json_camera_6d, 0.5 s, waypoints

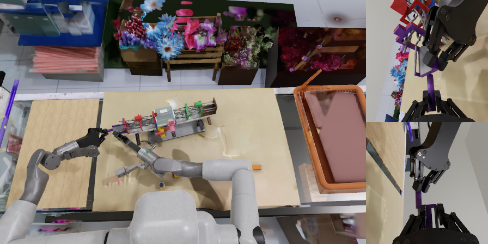R -298 56 1082, -82 -53 22, 1 -39 -92, 20. L -352 46 1106, 66 -40 63, 17 91 39, 12. Camera 1125, -1 -40 -92
{"right": {"position": [-0.298, 0.056, 1.082], "rotation": [-0.574, 0.753, -0.323, 0.009, -0.388, -0.922], "gripper": 0.020}, "left": {"position": [-0.352, 0.046, 1.106], "rotation": [0.727, 0.147, -0.670, 0.173, 0.906, 0.386], "gripper": 0.012}}

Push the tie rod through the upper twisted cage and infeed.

{"right": {"position": [-0.298, 0.056, 1.082], "rotation": [-0.573, 0.754, -0.323, 0.008, -0.388, -0.922], "gripper": 0.000}, "left": {"position": [-0.345, 0.045, 1.108], "rotation": [0.727, 0.145, -0.671, 0.174, 0.907, 0.384], "gripper": 0.000}}
